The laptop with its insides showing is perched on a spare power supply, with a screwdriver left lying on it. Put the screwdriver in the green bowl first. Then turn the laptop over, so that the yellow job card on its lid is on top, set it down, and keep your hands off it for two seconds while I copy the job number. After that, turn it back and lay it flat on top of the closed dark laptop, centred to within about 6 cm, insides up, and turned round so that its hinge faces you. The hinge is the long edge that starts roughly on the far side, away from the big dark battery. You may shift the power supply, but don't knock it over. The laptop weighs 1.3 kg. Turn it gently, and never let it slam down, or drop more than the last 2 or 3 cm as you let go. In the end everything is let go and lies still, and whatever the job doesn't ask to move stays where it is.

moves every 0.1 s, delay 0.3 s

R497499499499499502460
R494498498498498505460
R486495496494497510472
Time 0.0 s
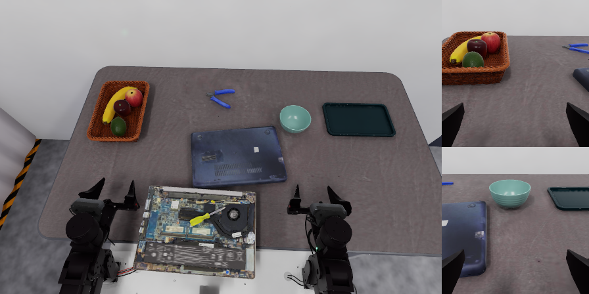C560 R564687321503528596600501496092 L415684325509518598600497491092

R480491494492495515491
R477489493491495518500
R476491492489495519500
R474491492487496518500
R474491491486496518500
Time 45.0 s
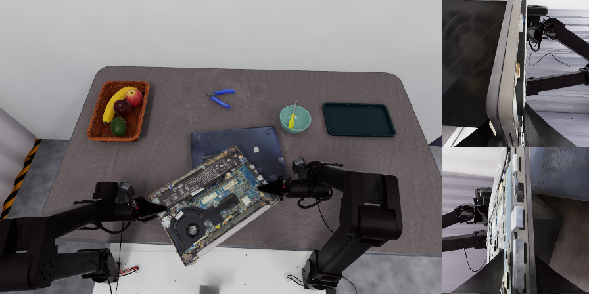C560 R523690320402519502519598508021 L453689304599508508508400504016

R499460498479507510490 L499464507483500495490
R499461498478507511490 L499465508484500495490
R499461496478506512490 L499466510484500495490
R499459495478506513490 L499466511485499495490
R499457494478506514490 L499467512484499495490
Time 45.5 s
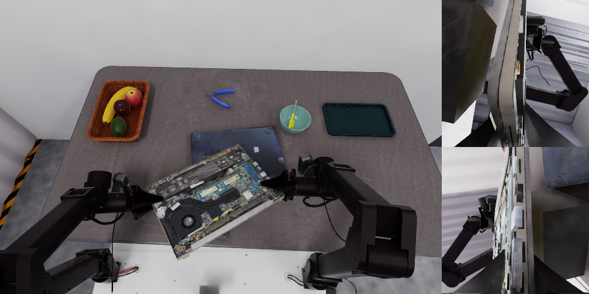C560 R524676319402516508514597480018 L453674307599508507506404528016

R499454494479506514490 L499467513484500495490
R498453494478505515490 L500467513483500495490
R498452494478504515490 L500467512481500496490
R498453495479503515490 L500468510481500496490
R497454495479502515490 L500469509481499495490
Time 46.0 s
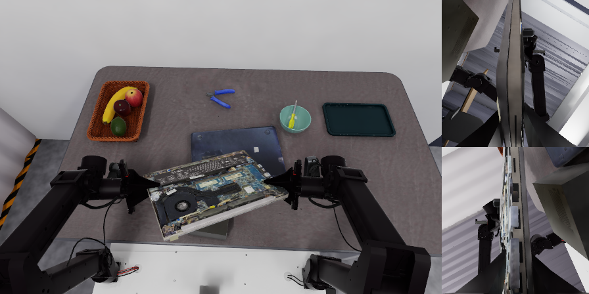C560 R525666316402515514506584446016 L453661313599508507503415553015

R497457497479501515490 L500471506480499494490
R497458498478501515490 L500470505481499493490
R497460498478501515490 L500471504481499493490
R497462499477501515490 L500471503481499493490
R497464499477501514490 L500473503481498492490
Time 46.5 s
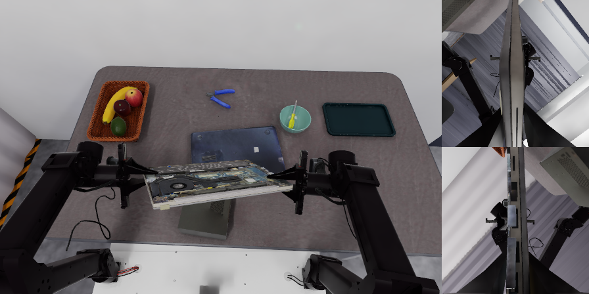C560 R525655316402515516497562422015 L453652316599511505503437578015

R497464500476501515490 L500475502481498492490
R498466500476502515490 L501476502480498492490
R498467500475503516490 L501477502480498492490
R498469500475504516490 L501479502480498491490
R498470502475504516490 L501480502480498491490
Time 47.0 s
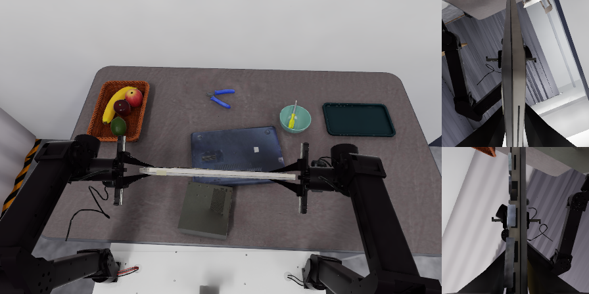C560 R525650316402516514492534406015 L452646318599512504501466594015

R498473502474504516490 L501482502480498491490
R498474502474504516490 L501483502480498491490
R498477501473505516490 L501485501480497491490
R498478502473505516490 L501486502480497491490
R498481502473505516490 L501488502480497490490
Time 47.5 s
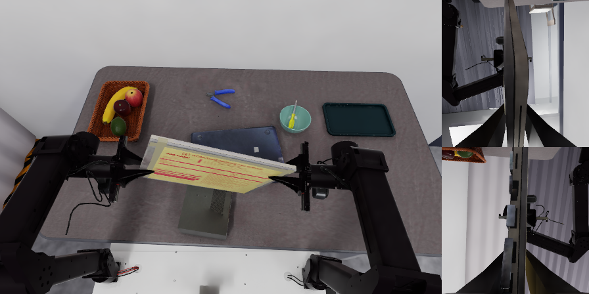C560 R525648316402516514487505401016 L452645318599513502498496600016

R498484501472505516490 L501490502480496490490
R498486501472505516490 L501492501479496490490
R499488501471506516490 L501494502479496491490
R499490501471506516490 L501497502479496491490
R498492501471506515490 L501499502478495491490
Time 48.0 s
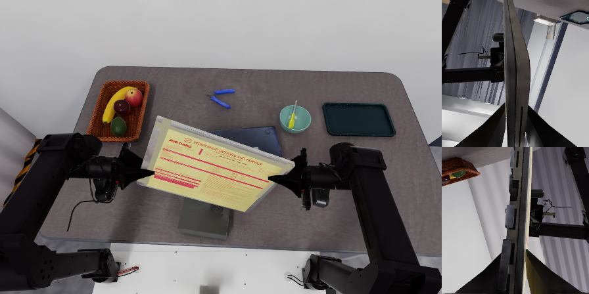C560 R525650315402516513482468407017 L452647318599513501495533594016

R498494502471507515490 L502502502478495491490
R499495504471507515490 L501503503479495491490
R499498505472507515490 L502504502479496491490
R499500505472508515490 L502506501478496491490
R499502505471509514490 L502509501477496491490
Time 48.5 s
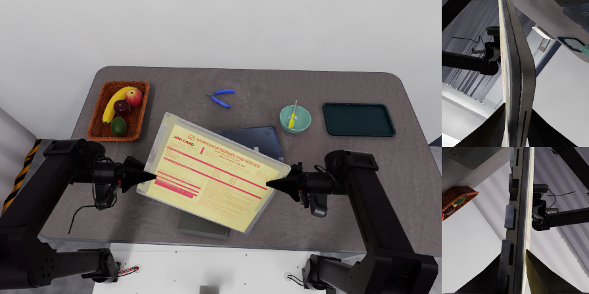C560 R524657313402517511481438424017 L452654317599513501491563577017

R500503506472509514490 L502510501477495491490
R500506506472508514490 L502512501477495491490
R500509505473507514490 L502513502477495491490
R500512505473507513490 L502516502477495491490
R500513505473508512490 L501517502477495491490
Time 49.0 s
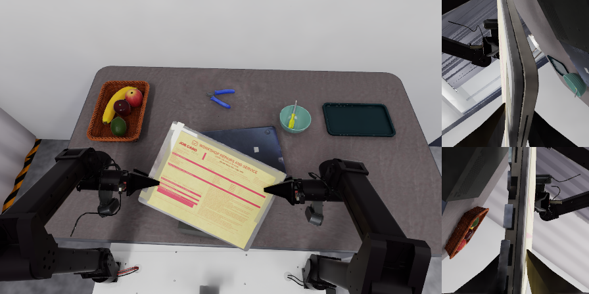C560 R524668312402516511481415451018 L452666316599513500489585551017

R499517505473508511490 L501520503477495491490
R499518506475508510490 L501520503479495492490
R500509506481507509490 L502510503485495492490
R500505506485506509490 L502506504489496492490
R500505505486505509490 L502505504490496492490
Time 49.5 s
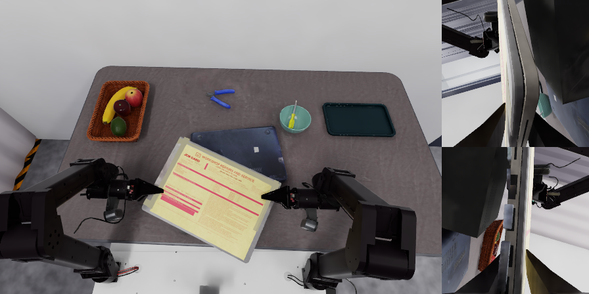C560 R524683310402514510484403483017 L452681315599512500489598519017

R500505505487505509490 L501506503491496493490
R500501505489505508490 L501503503493496494490
R500498505490505508490 L501500503494496494490
R500495504491505508490 L501497503494496494490
R500494504492505508490 L501497503496497494490
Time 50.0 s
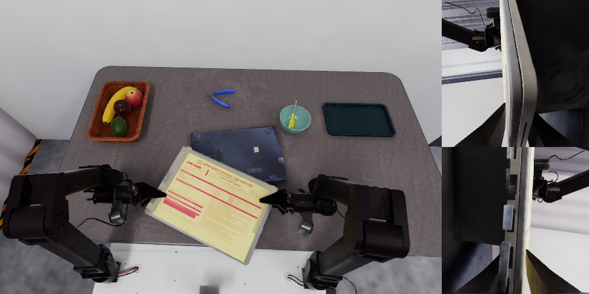C560 R524690310402514511485401494017 L452689315599511500489599508016

R500494504493504508490 L501497503497497493490
R500496504495504508490 L501498503498497494490
R500497504496504507490 L501499502499498495490
R500497505498503505490 L501500502500498496490
R500497504498503504490 L501499501500499497490
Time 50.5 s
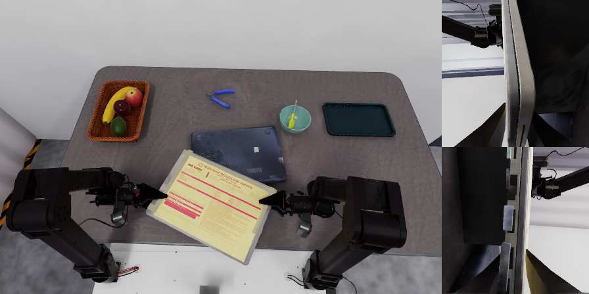C560 R524693310401513511487401500017 L452692315600509501491600502016

R500497502498502503490 L501498501
R500498502498501502490 L501498500
R500498501 L501497500
R500498501 L501497500
R500498501 L501497500
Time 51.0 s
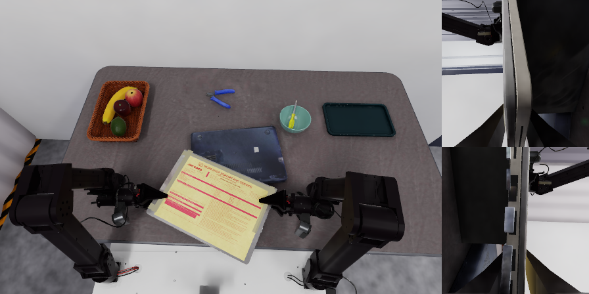C560 R524693311401509514491400501016 L452692316600506502494600501016

R500498501 L501497500
R500498501 L501498500
R500498501 L501498500
R500498501 L501498500
L501498500
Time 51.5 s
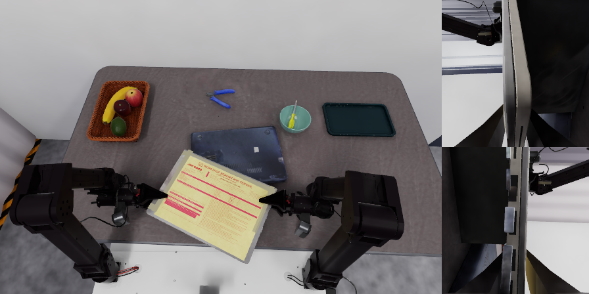C560 R524693311401508514492400501016 L452692316600506502494600501016

L500498500
hold
hold
hold
hold
hold
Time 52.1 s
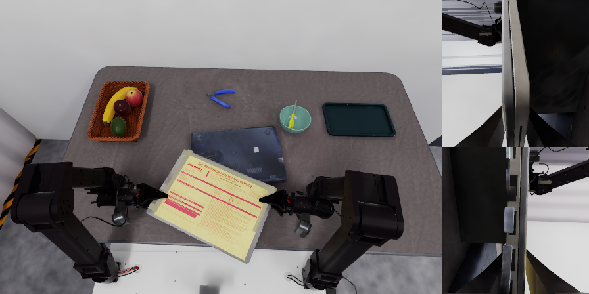C560 R524693312401508514492400501016 L452692316600505502495600502016

R503498500499501501540 L498499502500499500540
R505498501499502501540 L496499503501499500540
R510499501502506499536 L491500504500496501536
R514507497505506494516 L486508500498495505516
R520509499505509493500 L481512501498494507500
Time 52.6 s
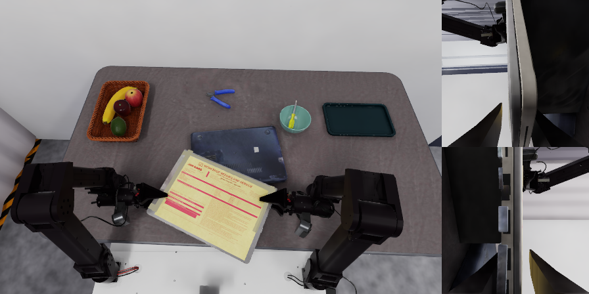C560 R524691312401505516495400505034 L452690316600503504497600503033

R522510501504510493500 L480512504497494507500
R520509501503509493500 L482513502496495507500
R516509499503506492500 L485513500496496507500
R513510498503504492500 L488513498496498507500
R510510497502503492500 L490513498496499507500
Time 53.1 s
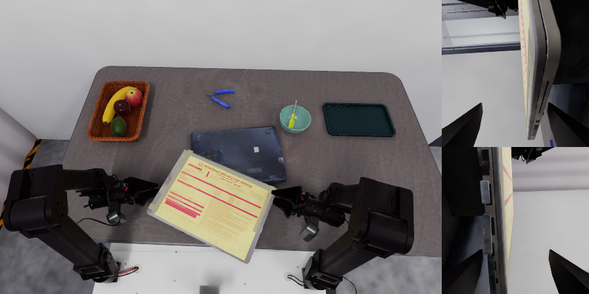C560 R534689315407503537499400505059 L445687321598498520500600506058

R507511496502502492500 L492513497496500507500
R506511496502501492500 L493513497496500507500
R507511498502501492500 L493514497495500507500
R507511498502501492500 L492514498495500507500
R506511497502500492500 L493514498495500507500
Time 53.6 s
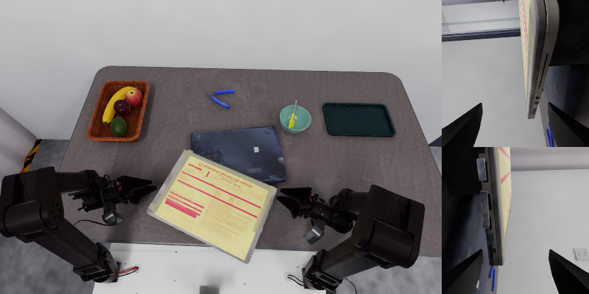C560 R539688316412503547499400505059 L441687323596498527500600507058

R503511496502499492500 L495515496495501507500
R500511495502497492500 L497515495495502507500
R498511495502496492500 L499515495495503507500
R498511495502496492500 L499515495495503507500
R498511495502496492500 L499515495495503507500
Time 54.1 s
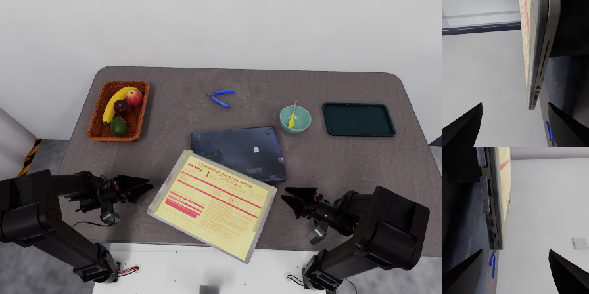C560 R542688317415503552500400505059 L439686324595498530499600507058

R498511495502496492500 L499515494495503507500
R498510495502497493500 L499514494495503507500
R499507496501498495500 L500511495496503505500
R499504498500499497500 L500507497497502503500
R500502499 L500504498
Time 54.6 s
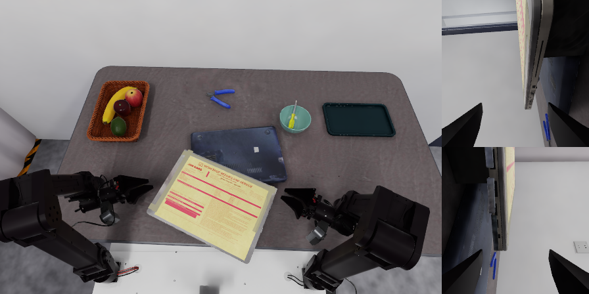C560 R542690316414506550495400503059 L438688324596502529496600505058

L500502499
hold
hold
hold
hold
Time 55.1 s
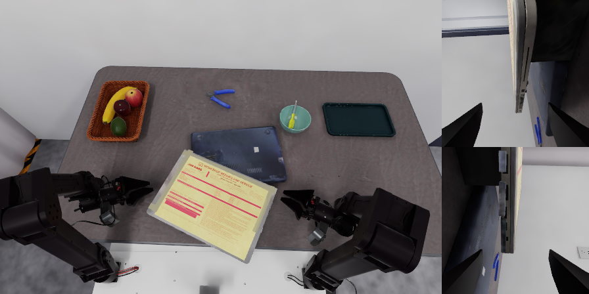C560 R542691315413508549492400503059 L439690323596505528494600503058

hold
hold
hold
hold
hold
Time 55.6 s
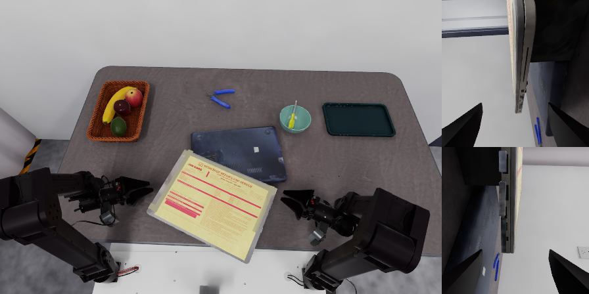C560 R542691315413508549492400503059 L439690323596505528494600503058

hold
hold
hold
hold
hold
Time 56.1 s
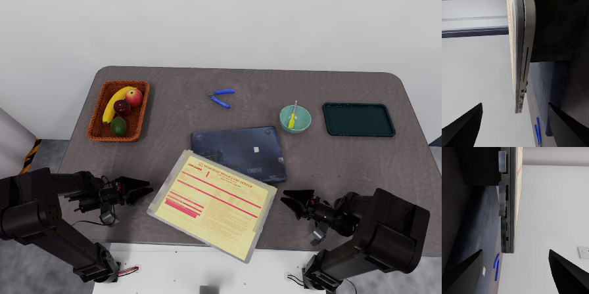C560 R542691315413508549492400503059 L439690323596505528494600503058

hold
hold
hold
hold
hold
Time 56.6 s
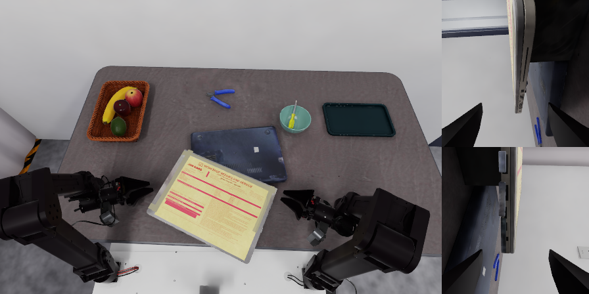C560 R542691315413508549492400503059 L439690323596505528494600503058

hold
hold
R494501498500498500500 L504501498500501500500
R488502496500496500500 L509501495500502500500
R481503494500490500500 L514501493499506500500
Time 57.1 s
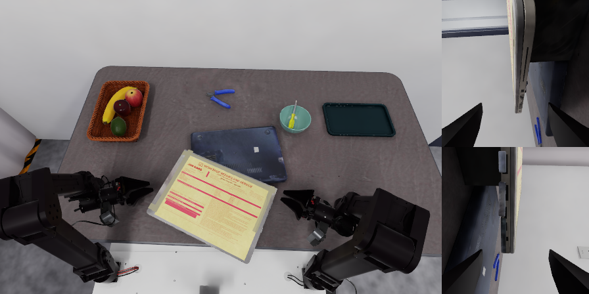C560 R542691315413508549492400503059 L439690323596505528494600503058

R478503494500486501500 L516501493499509499500
R477502493500485501500 L517502491498509499500
R479501492501487500500 L515501490498508499500
R483501493501489500500 L513501492499507500500
R490502497501493500500 L508501496499504500500
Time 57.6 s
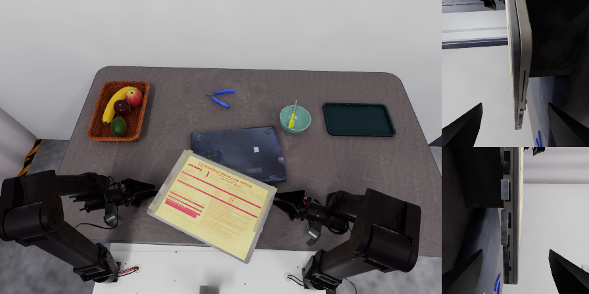C560 R533692312406508534493400505059 L445691319598505518494600503058

R492501497501495500500 L506500497500504500500
R491501497501495500500 L506500497499504500500
R491501497501495500500 L507500495499504500500
R492501498501495500500 L506501495499503500500
R493501498501495500500 L506501496499503500500
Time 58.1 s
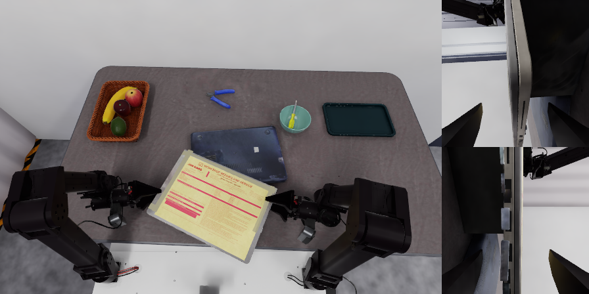C560 R527692310403508522493400504059 L449692317599505510494600503058

R493501498501495500500 L506500497
R493501497501496500500 L505500497499503500500
R495501498 L503500499
R498500500
hold
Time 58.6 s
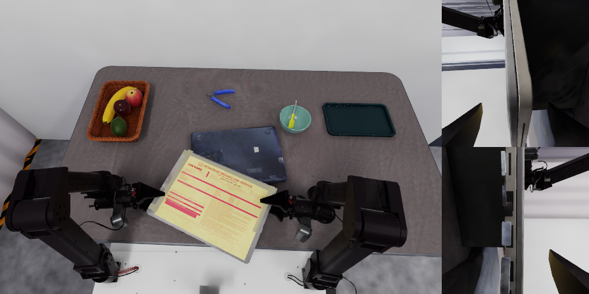C560 R523693309401508514492400504059 L451692315600506505494600503058

hold
hold
hold
R500500501501499500460 L500500500500500500460
R500500501500500501460 L500500500500500500460
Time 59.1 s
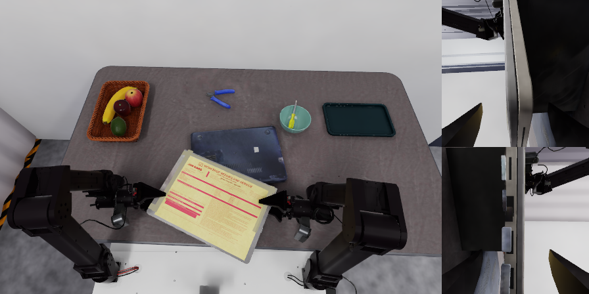C560 R523693309401508514492400503059 L452692315600505504494600503058

R500500500500500501460 L500500500500500500460
R500499500500500500473 L500500500500500500474
R500499500500500500484 L500498501500499499485
R500499500500500500484 L500498501500499499485
R500500500499500501484 L500498501501499499485
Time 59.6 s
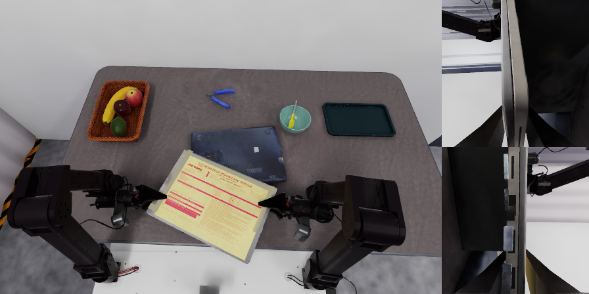C560 R523693309401508513492400502016 L452692315600506504494600502016

R500495500 L500493501
R500489500 L500488501
R500472500505500500490 L500471502508500499490
R500457501511500500490 L500456503515500499490
R500454501516500500490 L500451503521500498490
